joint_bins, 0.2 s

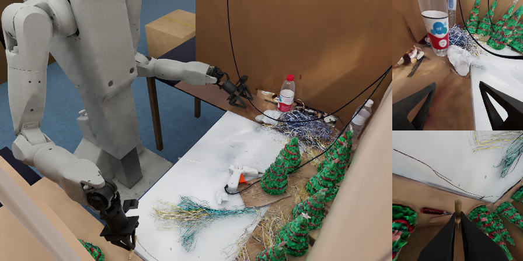R joints -5 -27 -5 96 74 29 77, 582 -443 78, 39 -8 -92, 82 47 31, 11. L joints -15 7 20 -104 10 28 14, 535 422 59, 90 4 -42, 9 -99 10, 89. Torso joints -275. Base. Camera 958 -628 930, -41 59 -70, 82 58 0

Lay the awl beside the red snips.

128 128 128 123 131 129 123 0 128 128 128 128 128 128 128 255 128 128 128 128
